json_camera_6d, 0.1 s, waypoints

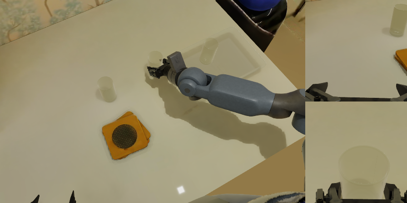R 7 -161 1070, -42 -33 85, 84 -50 23, 62. L -296 282 769, -9 -49 87, 99 -11 4, 103. Camera 971, 0 -41 -91
{"right": {"position": [0.007, -0.161, 1.070], "rotation": [-0.351, -0.802, -0.484, 0.835, -0.502, 0.225], "gripper": 0.062}, "left": {"position": [-0.296, 0.282, 0.769], "rotation": [-0.074, -0.865, -0.496, 0.993, -0.107, 0.039], "gripper": 0.103}}

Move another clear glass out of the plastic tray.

{"right": {"position": [0.005, -0.155, 1.072], "rotation": [-0.356, -0.802, -0.480, 0.831, -0.507, 0.229], "gripper": 0.021}, "left": {"position": [-0.296, 0.282, 0.769], "rotation": [-0.074, -0.865, -0.496, 0.993, -0.107, 0.039], "gripper": 0.103}}
